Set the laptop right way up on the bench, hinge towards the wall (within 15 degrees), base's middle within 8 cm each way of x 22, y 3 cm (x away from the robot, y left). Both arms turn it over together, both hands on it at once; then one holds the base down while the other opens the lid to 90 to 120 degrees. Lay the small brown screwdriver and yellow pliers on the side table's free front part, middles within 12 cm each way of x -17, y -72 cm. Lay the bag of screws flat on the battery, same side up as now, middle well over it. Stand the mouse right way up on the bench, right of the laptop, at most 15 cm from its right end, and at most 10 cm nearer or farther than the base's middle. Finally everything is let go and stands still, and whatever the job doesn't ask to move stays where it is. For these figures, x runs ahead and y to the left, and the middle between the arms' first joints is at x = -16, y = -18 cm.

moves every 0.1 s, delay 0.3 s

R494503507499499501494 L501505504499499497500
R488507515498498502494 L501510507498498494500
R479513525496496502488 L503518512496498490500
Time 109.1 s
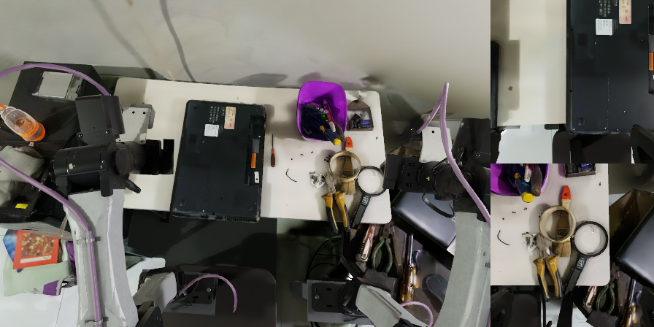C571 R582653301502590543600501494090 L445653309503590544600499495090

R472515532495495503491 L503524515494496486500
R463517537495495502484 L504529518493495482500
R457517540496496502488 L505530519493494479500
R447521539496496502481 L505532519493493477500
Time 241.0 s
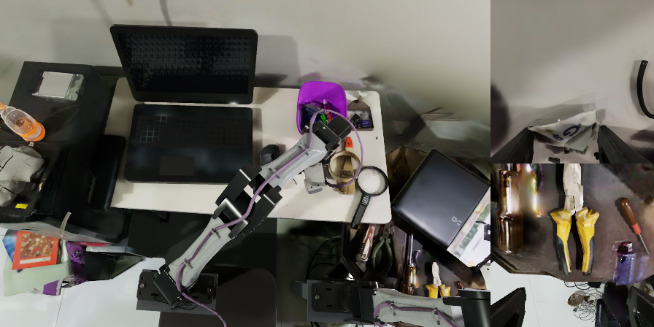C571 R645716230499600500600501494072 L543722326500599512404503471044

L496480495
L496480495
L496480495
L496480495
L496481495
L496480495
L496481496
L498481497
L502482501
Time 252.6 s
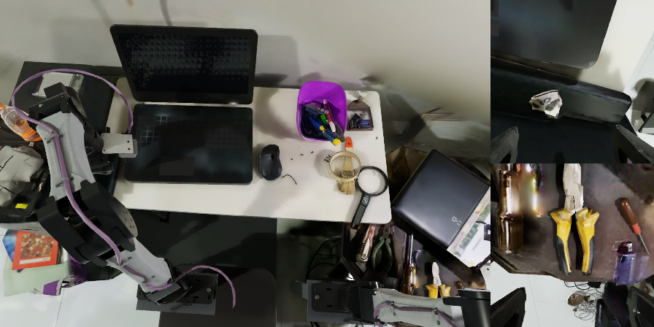C571 R645716230499600500600501494072 L405690317493600497523499403065

L499502502
L499502502
L499503501
L499503501
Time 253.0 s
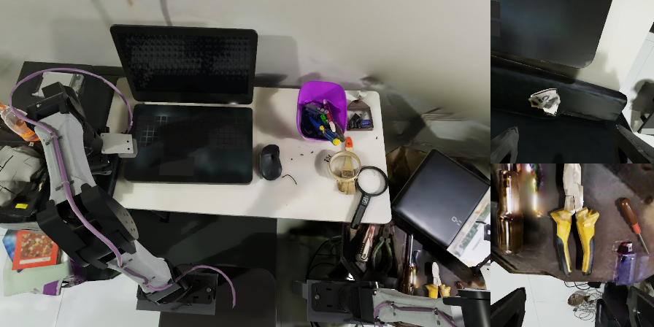C571 R645716230499600500600501494072 L406689316494600498523499403065

L499503501
L499503501
L500503501
L500503501
L499503501
L499503500
L499503500
L500502500
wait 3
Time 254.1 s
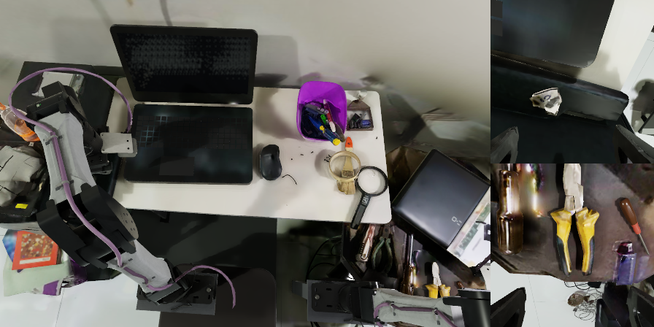C571 R645716230499600500600501494072 L405689317493600498523500403065

hold
hold
hold
hold
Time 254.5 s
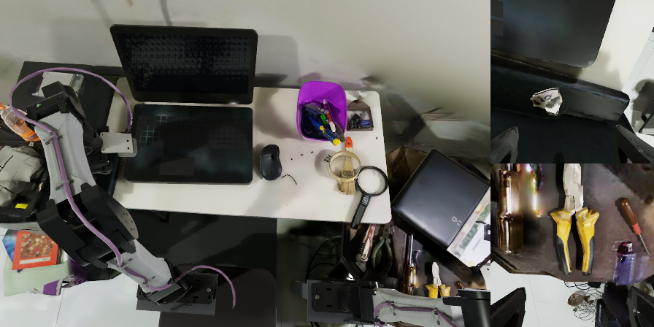C571 R645716230499600500600501494072 L405689317493600498523500403065

done
